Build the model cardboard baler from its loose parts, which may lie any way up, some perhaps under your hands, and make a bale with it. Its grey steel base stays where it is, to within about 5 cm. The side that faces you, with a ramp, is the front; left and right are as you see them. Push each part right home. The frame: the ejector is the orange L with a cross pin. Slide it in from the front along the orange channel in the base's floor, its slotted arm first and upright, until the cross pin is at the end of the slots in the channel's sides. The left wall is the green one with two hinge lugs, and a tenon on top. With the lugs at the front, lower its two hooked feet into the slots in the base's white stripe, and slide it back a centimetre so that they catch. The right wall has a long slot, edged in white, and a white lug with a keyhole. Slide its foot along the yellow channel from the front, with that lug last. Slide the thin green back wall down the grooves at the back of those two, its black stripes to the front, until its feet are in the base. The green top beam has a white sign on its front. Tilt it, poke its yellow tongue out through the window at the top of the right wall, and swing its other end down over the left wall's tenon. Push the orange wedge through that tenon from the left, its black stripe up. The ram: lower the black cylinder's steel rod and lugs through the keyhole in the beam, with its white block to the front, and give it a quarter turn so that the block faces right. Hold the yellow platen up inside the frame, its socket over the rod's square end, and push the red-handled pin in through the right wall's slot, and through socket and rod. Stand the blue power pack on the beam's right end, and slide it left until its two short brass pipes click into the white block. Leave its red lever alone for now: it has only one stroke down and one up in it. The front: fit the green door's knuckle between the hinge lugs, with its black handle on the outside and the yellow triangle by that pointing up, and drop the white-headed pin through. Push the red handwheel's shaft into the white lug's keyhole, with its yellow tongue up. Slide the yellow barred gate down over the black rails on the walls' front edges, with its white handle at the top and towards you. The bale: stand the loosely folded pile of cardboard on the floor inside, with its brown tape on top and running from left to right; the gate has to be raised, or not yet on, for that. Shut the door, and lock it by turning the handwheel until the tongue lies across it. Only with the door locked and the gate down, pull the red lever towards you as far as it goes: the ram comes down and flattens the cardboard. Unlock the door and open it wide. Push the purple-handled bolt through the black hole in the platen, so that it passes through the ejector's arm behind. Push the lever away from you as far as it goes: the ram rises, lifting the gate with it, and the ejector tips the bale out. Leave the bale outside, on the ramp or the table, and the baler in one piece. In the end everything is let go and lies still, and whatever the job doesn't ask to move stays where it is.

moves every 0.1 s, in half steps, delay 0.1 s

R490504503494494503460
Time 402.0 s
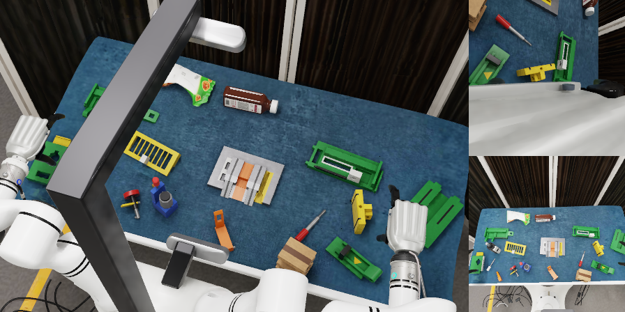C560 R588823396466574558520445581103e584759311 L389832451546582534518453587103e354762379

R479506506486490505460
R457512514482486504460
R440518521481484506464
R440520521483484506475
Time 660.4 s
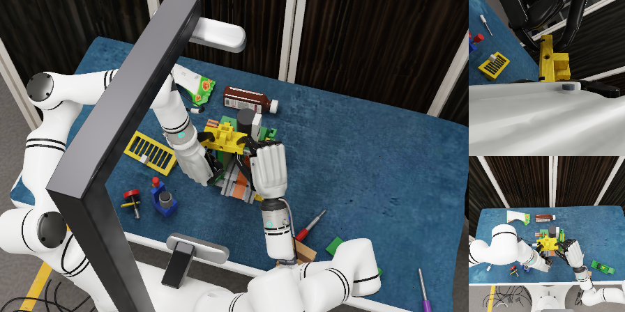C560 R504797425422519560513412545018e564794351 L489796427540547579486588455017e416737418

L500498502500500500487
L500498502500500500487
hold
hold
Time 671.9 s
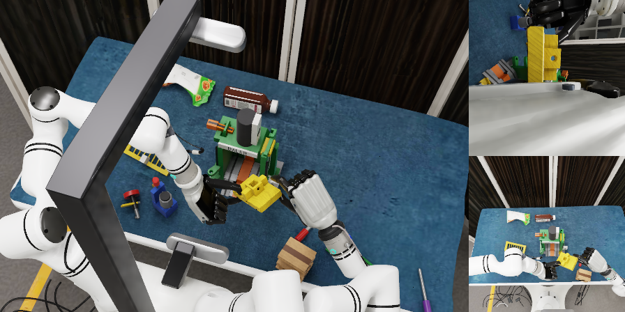C560 R526812407422541547470409530051e572793337 L506822408597515518487599490021e409753420

R491510505500500502500
R483518512
R476518516
R479514514
R483510512
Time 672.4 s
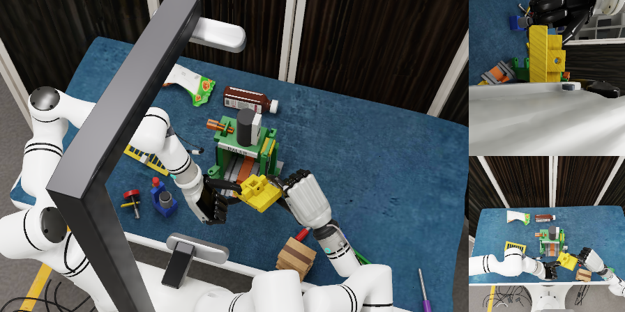C560 R523815409422541547470409530051e570795338 L506822408597515518487599490021e409753420

R485508511
R487506509
R487506509
R493504505e490512497
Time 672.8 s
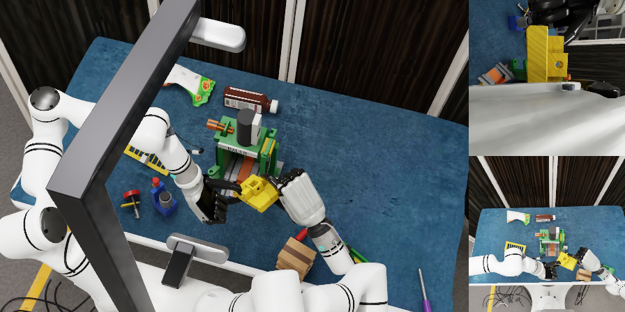C560 R521816411422541547470409530051e568797339 L506822408597515518487599490021e409753420

R493504505e490514497
R491508505
R491506505
R496504502500500502461
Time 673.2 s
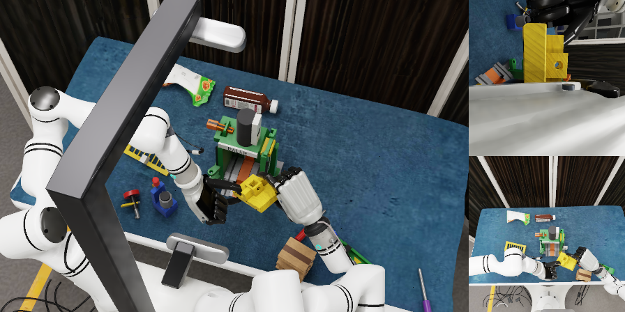C560 R519817412422541547471409530051e567799339 L505822408597515518487599490021e409753420

R496502500500498502461
R496502500500498500482
R496502500500498500483
R496502500500500500483
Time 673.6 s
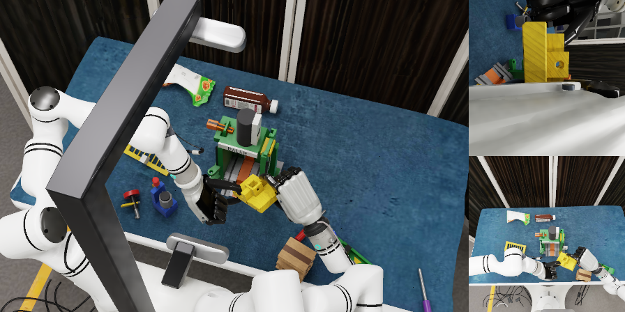C560 R519817412421540547471409529037e566799339 L505822408597515518487599490021e409753420

hold
hold
hold
hold
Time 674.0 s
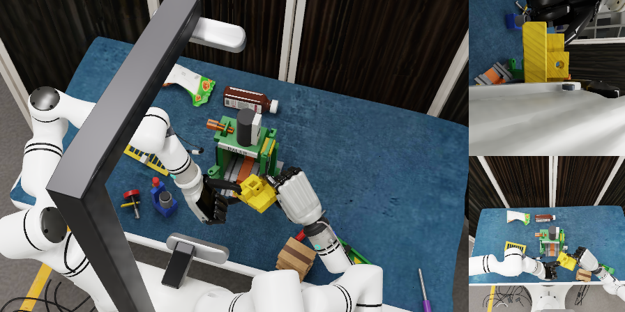C560 R519817412422540548471409529037e566799339 L505822408597515519487599490021e409753420

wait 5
R514484505 L500498500500502500518
R527466513 L500498500500502500518
R542450520 L488500497500500500515
R550442523 L474500496500500502505
R546448522 L469508493
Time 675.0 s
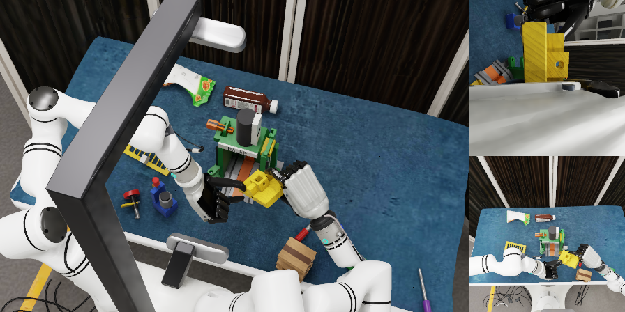C560 R524812414421541545471409531037e570794340 L506820408598512518489599490029e408752420

R541454518502502498490 L456504494
R537456515 L444496493
R537458517 L451470489495496491500
R527468515 L465446485490496481500
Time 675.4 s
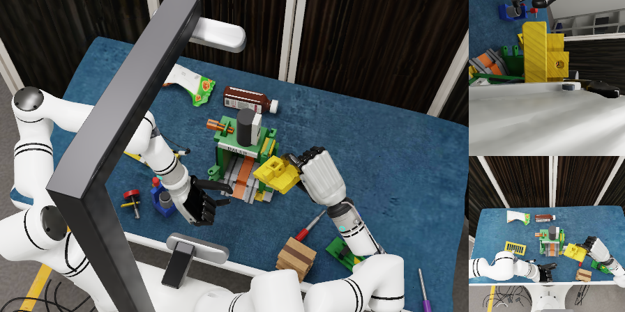C560 R532803418421541546471409530037e574788340 L498819406598513518489599489029e400752419

R517480510 L479450488492496483500
R515482507 L507456493491494485500
R514486505 L535452489490496481500
R516484505 L547446486488496477500
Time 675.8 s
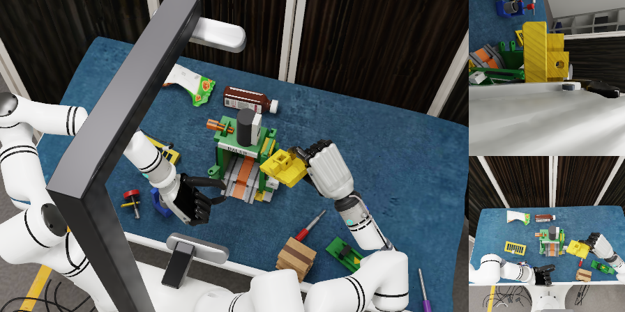C560 R535799419421541546471409530037e576785341 L497809403598501520502598483029e391752416

R510488505 L529468493493498485500
R506492505 L537480495493498487500
R502496502 L553484495489496485500
R502496500 L565478494490496481500
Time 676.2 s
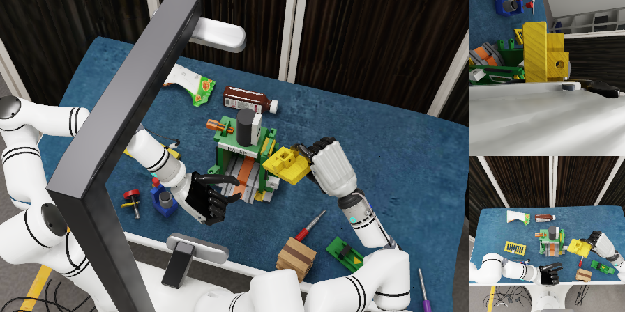C560 R536798420422541547471409530037e576784341 L505802402597490522515596477029e392756417

R504496500 L541488496493498487500
R504498500 L534498499495500491500
R504498500 L534504501495500491500
R502496500 L536504501495498491500
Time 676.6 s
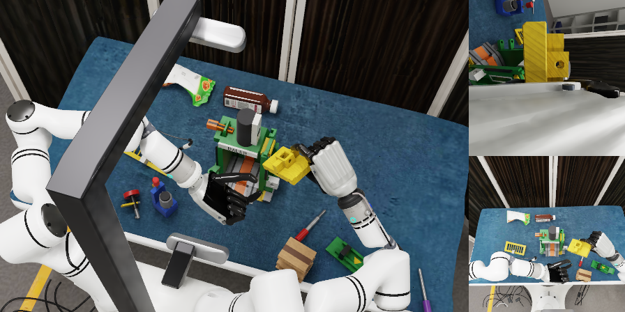C560 R536798420422541547470409530037e576784341 L515798402595481525525593473029e397762418

R502496500 L528506501496498496500
L518506500
R504498502 L512504501498500500500
R504498502 L512504501
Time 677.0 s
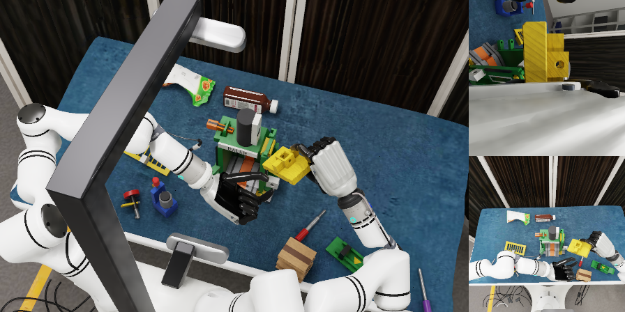C560 R536798420421541546470409530037e576784341 L520798402594478526530591471029e401765418

L514502501
L514502501
L512502503
L512502501500500500500
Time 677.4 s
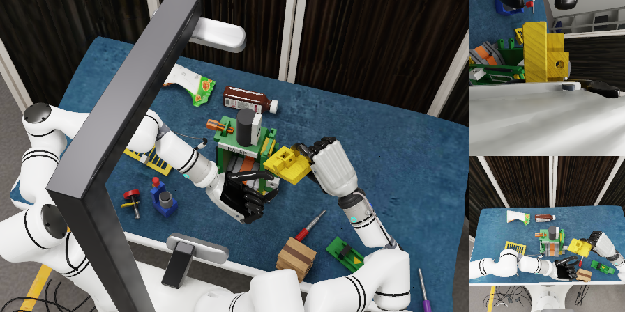C560 R537798420422541547470409530037e576784341 L523798403594477527530591471029e404765419

L506502499
hold
L498506500
L498506500
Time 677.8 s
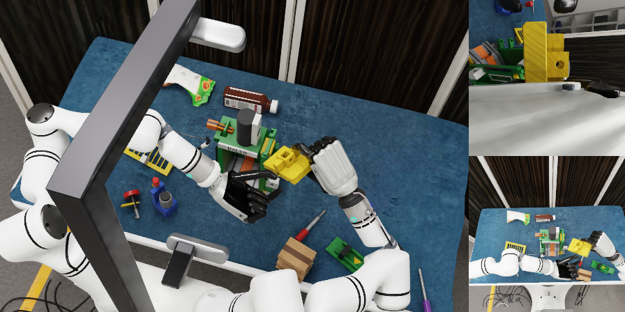C560 R537797420422541547471409530037e576784341 L525798403594477527531590470029e405766419

L498504500
L498504500
L498504500
L498504500
L498504500
L498504500
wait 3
L514500505
L525496508
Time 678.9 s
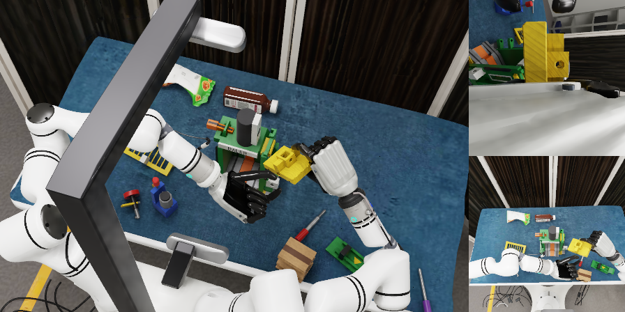C560 R537797420422541547471409530037e576784341 L525798403594477527530591471029e406766419

L526494504
L522494502
L520496502
L518494504
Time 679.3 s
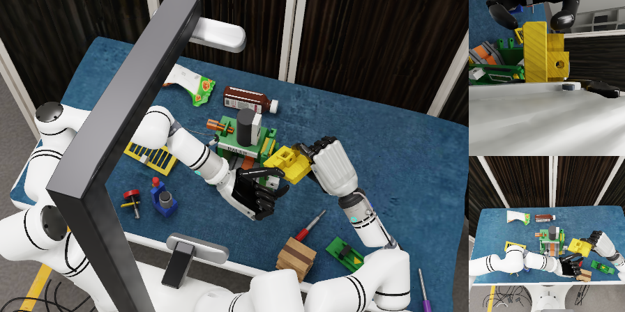C560 R537797420422541547471409530037e576784341 L530797405594478527530591471029e410765419

L514496501
L514496501
L514496501
L514496501
